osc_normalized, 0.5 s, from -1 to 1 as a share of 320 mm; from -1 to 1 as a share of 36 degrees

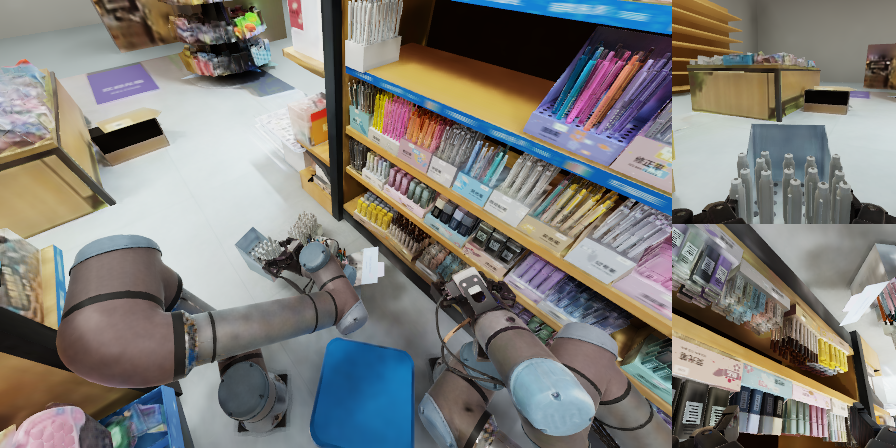R 150 -230 423, 86 -12 -50, 11 99 -5, 88. L 389 270 257, 55 81 -23, 83 -56 0, 73. Camera -129 68 966, 65 -4 -76, -9 -100 -3

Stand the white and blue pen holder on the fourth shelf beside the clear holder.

[0.000, 0.000, 0.000, 0.000, 0.000, 0.000, -1.00, 0.135, -0.096, 0.238, 0.014, 0.003, -0.177, 0.24]
